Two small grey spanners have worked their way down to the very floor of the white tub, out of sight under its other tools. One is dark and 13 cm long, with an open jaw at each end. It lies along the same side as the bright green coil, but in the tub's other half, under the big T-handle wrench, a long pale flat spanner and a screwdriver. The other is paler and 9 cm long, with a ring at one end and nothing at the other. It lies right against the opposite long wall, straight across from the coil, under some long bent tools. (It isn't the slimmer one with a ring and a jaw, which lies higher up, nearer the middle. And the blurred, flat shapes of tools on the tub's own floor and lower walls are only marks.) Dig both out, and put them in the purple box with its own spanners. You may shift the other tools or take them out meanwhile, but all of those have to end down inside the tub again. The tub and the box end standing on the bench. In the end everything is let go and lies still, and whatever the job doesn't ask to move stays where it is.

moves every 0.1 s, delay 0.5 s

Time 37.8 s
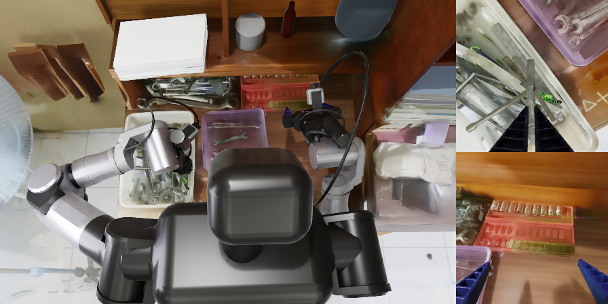C572 R555755372487559580599500516104e567748266 L460775333507598517577505436009e399708297

L525500514500512501491
L530501515500514500491
L526501514500511499491
L524503513500512500491
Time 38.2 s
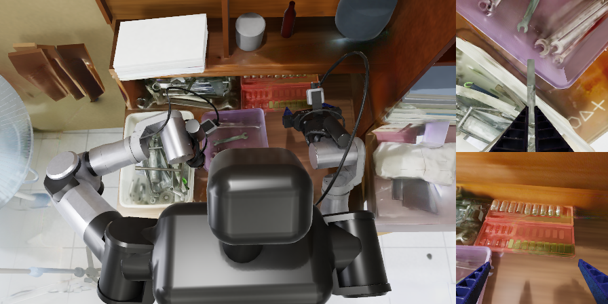C572 R555755372487559580599500516104e567748266 L472776339511598515563505422009e407710305

L528505515500516500491
L521504510500510500491
L517511510500506500491
L522519511500508500491
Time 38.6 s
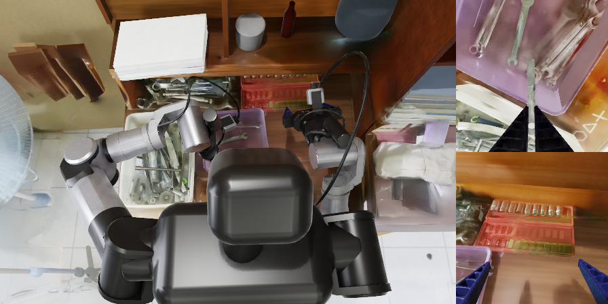C572 R555755372487559580599500516104e567748266 L483776344513598513548505412009e417708312

L515513507499504500491
L508518505
L507526505
L506528501
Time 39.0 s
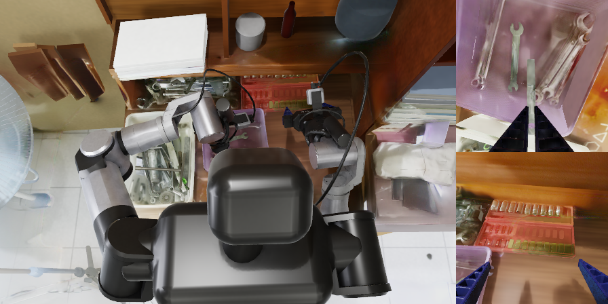C572 R555755372487559580599500516104e567748266 L492779350515598511532505405009e425709316

L504521502
L503517501
L502515501
L501513500
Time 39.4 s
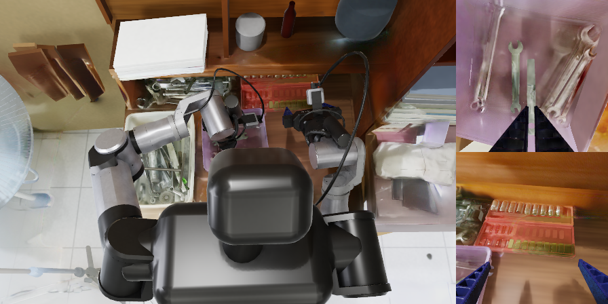C572 R555755372487559580599500516104e567748266 L497787352516598510528505404009e431711317

L501509500
L501508500
L501507500
L500506499
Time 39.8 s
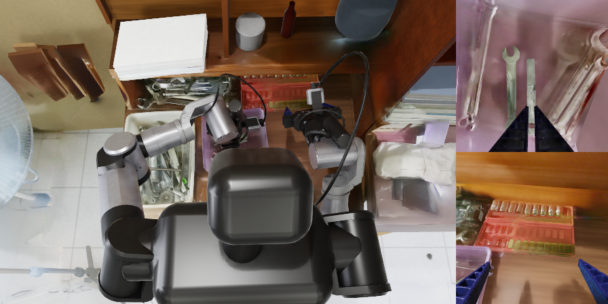C572 R555755372487559580599500516104e567748266 L499794353516598510528505404009e434715316

L500506500
L501506500
L500506499
L500504499
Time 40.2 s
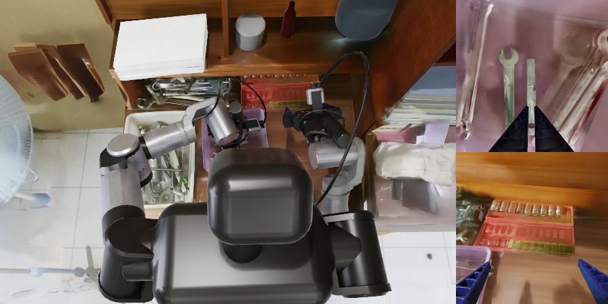C572 R555755372487559580599500516104e567748266 L499797353516598509529505404009e435716315

L500502499500501501514
L501501500500501500513
L500501500500500500510
hold
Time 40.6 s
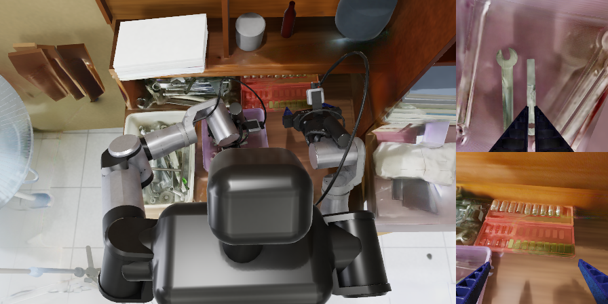C572 R555755372487559580599500516104e567748266 L499799353516598510529505404009e436717315

hold
hold
hold
hold
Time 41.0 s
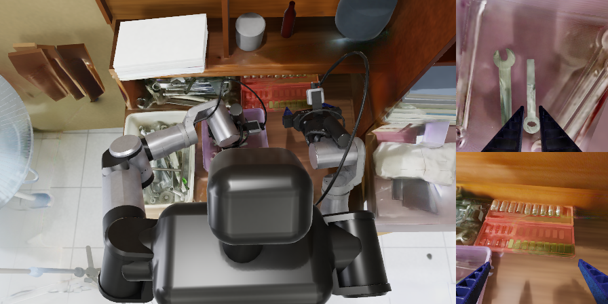C572 R555755372487559580599500516104e567748266 L499800353515598509528505404020e436717315

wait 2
L500489500
L500478500
L500464500501501500529
L498456498501501500529
L497452497501500499516
L496453497
L497464497
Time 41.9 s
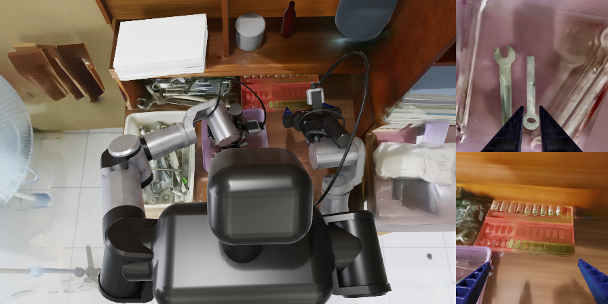C572 R555755372487559580599500516104e567748266 L499796353515598509529505404021e435715316

L499473498
L499487498
L500495500
hold
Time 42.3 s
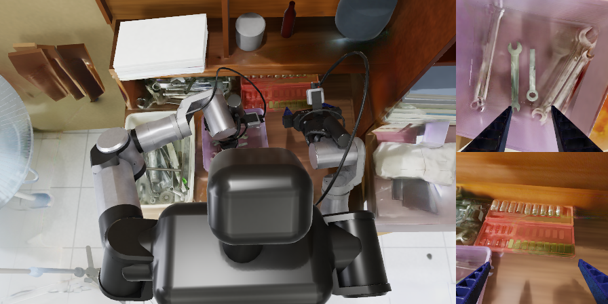C572 R555755372487559580599500516104e567748266 L497778352515598509529505404049e431709318

hold
hold
hold
hold
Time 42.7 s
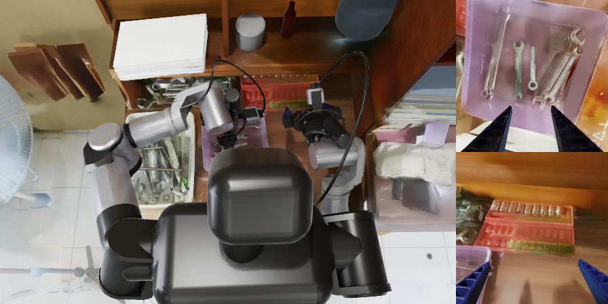C572 R555755372487559580599500516104e567748266 L496771351515598510529506404049e429705319

hold
hold
hold
hold
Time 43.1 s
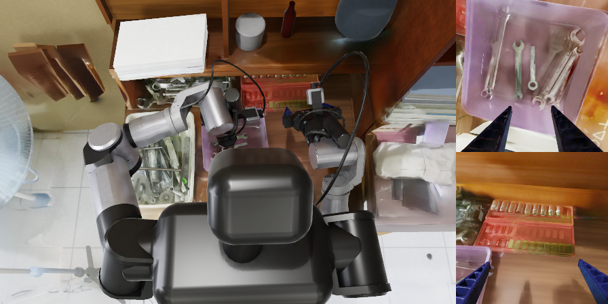C572 R555755372487559580599500516104e567748266 L496771351515598510529505404049e429705319

hold
hold
hold
hold
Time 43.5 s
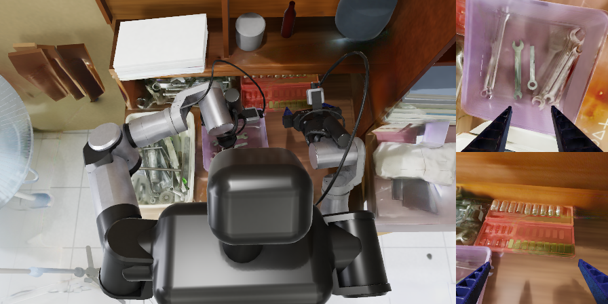C572 R555755372487559580599500516104e567748266 L496771351515598510529505404049e429705319

done
